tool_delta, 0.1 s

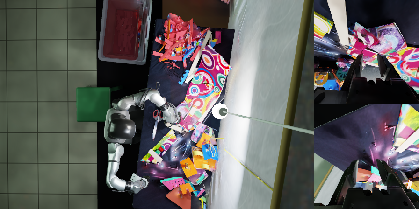R -130 1912 -549, 24 97 -11, 42 0 91, 42. L 88 1941 -129, 39 92 -4, 13 -1 99, 33. Camera 2006, -3 100 -2, 100 3 0

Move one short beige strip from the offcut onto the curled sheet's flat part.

R500500500500500500501 L541460491507519520513
